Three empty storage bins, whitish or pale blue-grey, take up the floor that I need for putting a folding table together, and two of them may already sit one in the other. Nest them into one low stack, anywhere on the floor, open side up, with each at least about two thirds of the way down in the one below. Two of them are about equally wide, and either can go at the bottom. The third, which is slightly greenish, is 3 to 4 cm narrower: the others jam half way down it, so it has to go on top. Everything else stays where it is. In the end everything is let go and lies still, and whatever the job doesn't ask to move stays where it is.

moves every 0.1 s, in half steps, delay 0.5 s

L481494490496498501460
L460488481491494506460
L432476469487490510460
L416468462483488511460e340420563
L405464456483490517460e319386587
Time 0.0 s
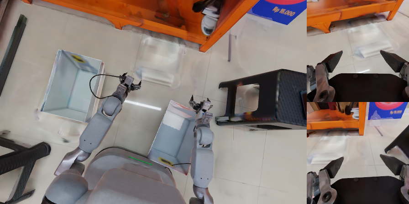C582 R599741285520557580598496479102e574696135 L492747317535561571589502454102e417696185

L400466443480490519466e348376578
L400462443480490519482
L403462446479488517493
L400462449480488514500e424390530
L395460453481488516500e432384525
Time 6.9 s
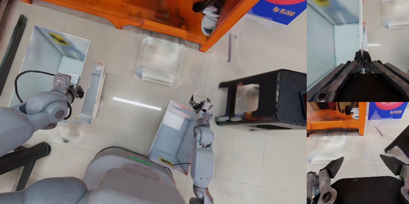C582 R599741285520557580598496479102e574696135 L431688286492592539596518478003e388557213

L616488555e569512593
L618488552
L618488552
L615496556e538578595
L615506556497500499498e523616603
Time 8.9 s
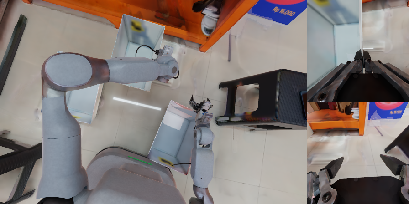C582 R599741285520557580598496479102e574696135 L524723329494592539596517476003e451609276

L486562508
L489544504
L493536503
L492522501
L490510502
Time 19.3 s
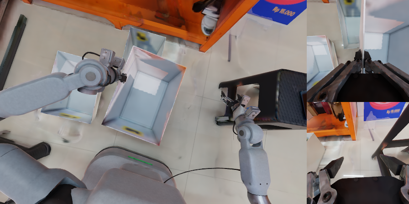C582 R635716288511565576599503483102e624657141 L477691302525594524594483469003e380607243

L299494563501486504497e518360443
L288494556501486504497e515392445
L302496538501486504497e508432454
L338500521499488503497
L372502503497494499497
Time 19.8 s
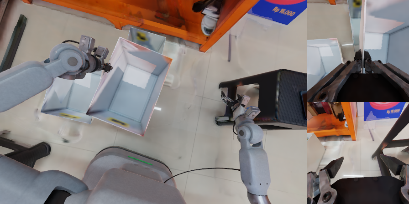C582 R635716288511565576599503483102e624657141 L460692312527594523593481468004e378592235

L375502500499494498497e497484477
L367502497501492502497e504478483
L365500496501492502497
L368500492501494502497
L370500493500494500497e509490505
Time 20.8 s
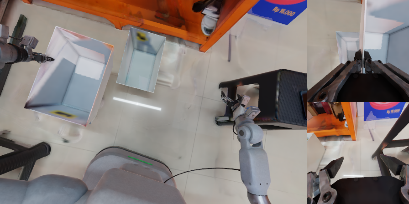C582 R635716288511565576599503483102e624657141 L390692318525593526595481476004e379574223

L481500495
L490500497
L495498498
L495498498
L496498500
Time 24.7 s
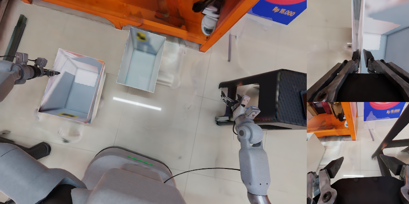C582 R635716288511565576599503483102e624657141 L373748318524594526596481481013e381610244

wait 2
L496478500
L492454501
L496424510
L506406519
L525410525507500495500
L543420526509500494500
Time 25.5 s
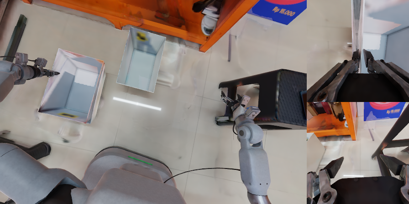C582 R635716288511565576599503483102e624657141 L371747316522594524597482481013e379608242

L578440523513502495540
L603452521515502494540
L630460519514504492536e510450494
L637462519515506494517e509460496
L641468519513506495507
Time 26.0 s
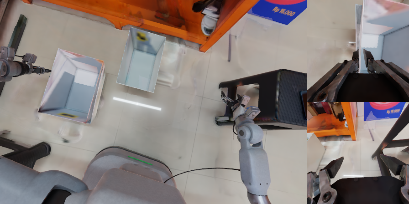C582 R635716288511565576599503483102e624657141 L370730317522594526597483482012e374600233

L642474521512504493500
L645480529513504495500
L645486529511502496500
L647496528509502494500e496556517
L645502529507502495500e522530549
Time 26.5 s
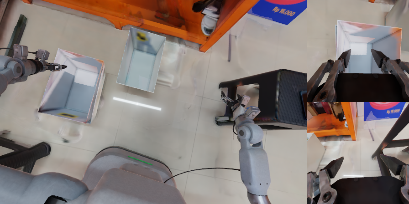C582 R635716288511565576599503483102e624657141 L396722322523590537597484480059e374592230

L641512530506502498500
L637520532504504500500
L631532528
L625538528501502502500
L616534532
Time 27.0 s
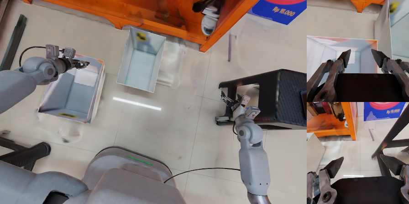C582 R635716288511565576599503483102e624657141 L427721329523587544597485479059e378597236

L612532529501500502500
L585524524
L570516520
L536504514
L520496507
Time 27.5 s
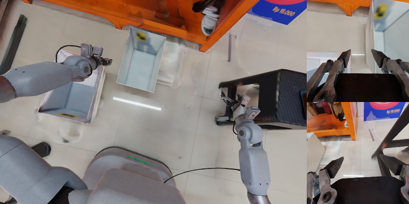C582 R635716288511565576599503483102e624657141 L457729337522586546597487478059e396597257

L512494504
L512494502
L512492502
L512494502
L509496501
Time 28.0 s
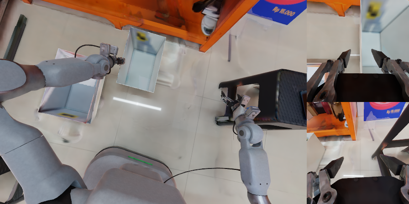C582 R635716288511565576599503483102e624657141 L469734340520587546597489479059e409600266

L506496500
hold
hold
hold
hold
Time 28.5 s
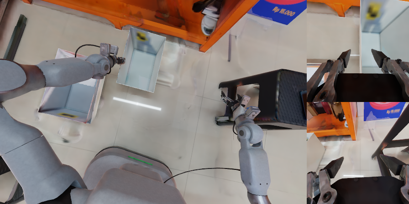C582 R635716288511565576599503483102e624657141 L470733341520586546597488479059e409600266

L502518499
L503538501
L501560497
L501568497499498503500
L503570497499498503466
L504568499501500502466
L499560498501500502476
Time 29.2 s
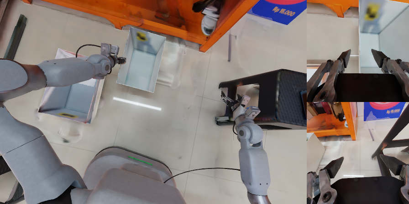C582 R635716288511565576599503483102e624657141 L471736341521586546597488479059e411602267

L499552498499500503493
L500528500500500500473
L498508501500500500473
L496502501501498502484
hold
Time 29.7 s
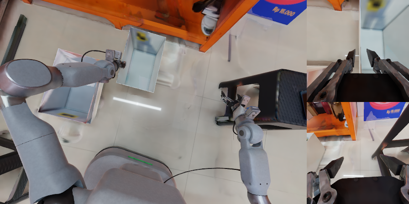C582 R635716288511565576599503483102e624657141 L472752340520586547597489479027e417611271

hold
L496500501
L496500501
hold
hold
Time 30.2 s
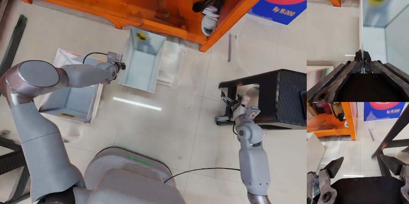C582 R635716288511565576599503483102e624657141 L473755340520586547597489479002e419614272

hold
L498482501
L498462501
L496432501499500496498
L502408506502500493498
L495390504504500494498
L483386494
L473388487
L471390486504502494497e416454434
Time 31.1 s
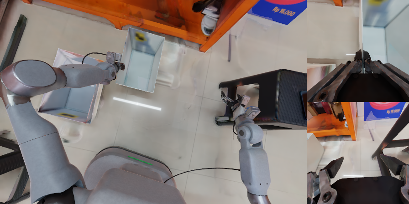C582 R635716288511565576599503483102e624657141 L469751338517588545598491481003e415610270

L473390485504502494497e415464426
L473390487502500495497
L476386488504500494497
L475384491506502493497
L472386490504502494497
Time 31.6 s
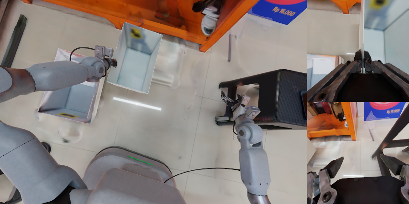C582 R635716288511565576599503483102e624657141 L460727334517587545598490481004e399597258

L471388488505502496497
L477394492507502495497
L483400494506500493497
L491418499506500493497
L499432503506502493497e480544467
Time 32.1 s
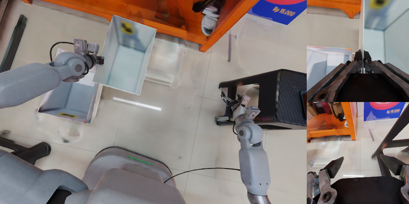C582 R635716288511565576599503483102e624657141 L448704328517588544598490482004e380595239

L508456503504502494497e492514486
L511472506505502496497
L511484506
L513486506
L513484506
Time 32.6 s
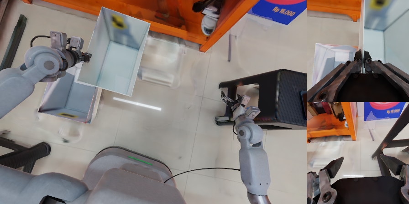C582 R635716288511565576599503483102e624657141 L439687325517588545598490482004e368606223

L513484506
L510486504
L506490504
L503496503
hold
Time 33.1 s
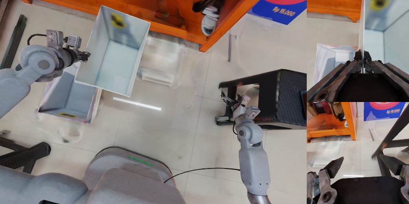C582 R635716288511565576599503483102e624657141 L440685325518587546598489482004e368608221

hold
hold
hold
L482500492
L466500485
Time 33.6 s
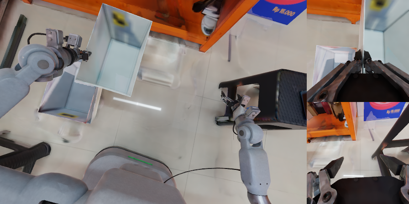C582 R635716288511565576599503483102e624657141 L441683325520586547597488481004e368605220

L445498475500498500496e512364459
L425498469e521350451
L404504458499496503496
L397508453
L395504451499494498496
L391504453499494498496e532424451
L391504453500494500496e533432459
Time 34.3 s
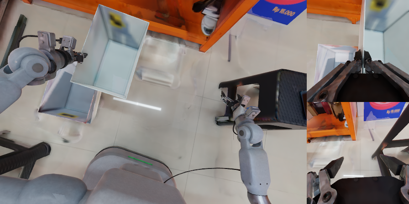C582 R635716288511565576599503483102e624657141 L433682322521585548597487481004e369590214

L386506452498494501496
L386506451498494501496
L387500454500492500496
L388500456500492500496
L390500455500494500495
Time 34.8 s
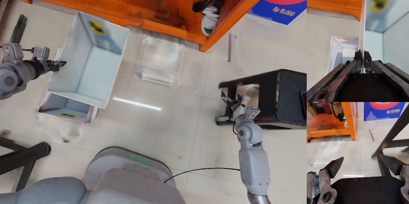C582 R635716288511565576599503483102e624657141 L409682310521585548597486482005e375569200

L403500461500494500495
L413500466500494500495
L433500473
L446500478500494500495
L467498487
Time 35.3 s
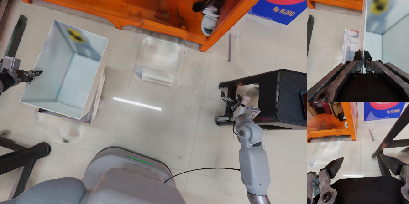C582 R635716288511565576599503483102e624657141 L384682299521585549598485484005e379562193

L484498493
L495498498
L495500498
L495500498
L495500498
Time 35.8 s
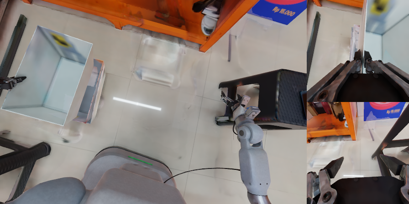C582 R635716288511565576599503483102e624657141 L370683293519585549598485487006e379561190

L495500498
L495500498
hold
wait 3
L503520501502496495495
L503540503506492487495
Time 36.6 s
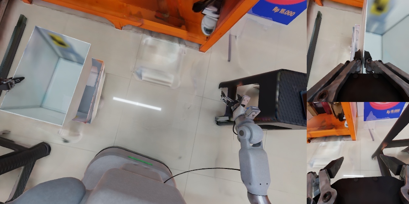C582 R635716288511565576599503483102e624657141 L369683293519585549598485487006e379562190

L504574499504492490494
L503592497502496493494
L503600497
L501600497
L499598496
L500600494
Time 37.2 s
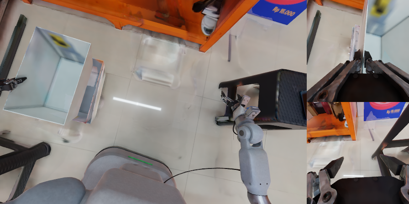C582 R635716288511565576599503483102e624657141 L369690294522582553598480491006e376567192

L500602494
L500604494
L498592494
L498584490
L497566488
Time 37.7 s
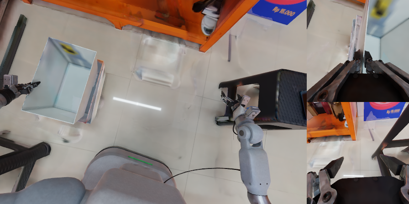C582 R635716288511565576599503483102e624657141 L370714294523581554597478491007e370581201

L500554489
L501544491
L500542494
L502526495
L502512495
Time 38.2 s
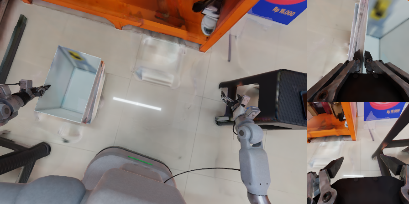C582 R635716288511565576599503483102e624657141 L370734294523581554597478491007e366594210

L502508495498500501514
L502506495498500501507
L503508492
L502510488
L503508490
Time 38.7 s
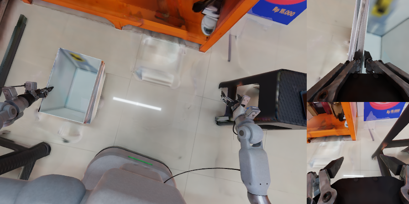C582 R635716288511565576599503483102e624657141 L369740294523581554597478491007e366600213

L503506492
L502504495
L500502496
hold
hold
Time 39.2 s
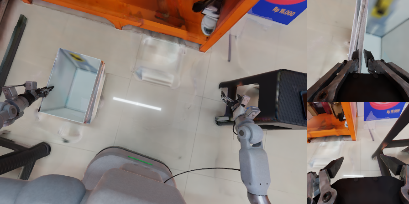C582 R635716288511565576599503483102e624657141 L370740294523581554597478492013e366600213

hold
L498480501
L496458501
L494426507
L495410509
L494394507
L494390500
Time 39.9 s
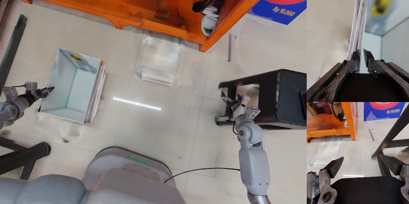C582 R635716288511565576599503483102e624657141 L369740293522582553597479492013e366597212

L493392494503500501540
L496398491502500499540
L499420492502500499535
L497438499504500499516
L504468500502500499506
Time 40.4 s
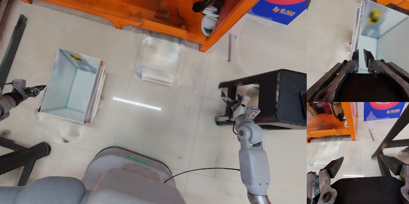C582 R635716288511565576599503483102e624657141 L367718292522582553597479492013e369584204

L500486504
L502496506
L500496504
L500496504
L500496504
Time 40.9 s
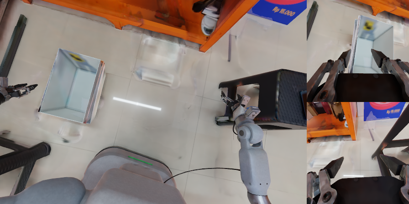C582 R635716288511565576599503483102e624657141 L366701289522582553597479491059e373571196

L499496503
hold
hold
hold
hold
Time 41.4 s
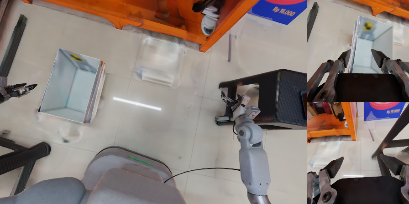C582 R635716288511565576599503483102e624657141 L366701290522582553597479491059e374571196

hold
hold
hold
hold
hold
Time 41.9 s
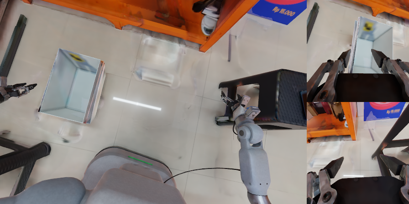C582 R635716288511565576599503483102e624657141 L366700290522582553597479492059e374571196

hold
hold
hold
hold
hold
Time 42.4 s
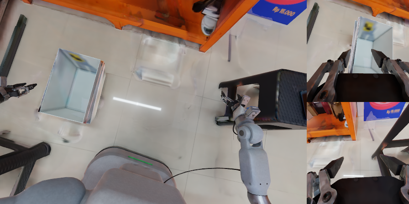C582 R635716288511565576599503483102e624657141 L366700290522582553597479492059e374571196

done
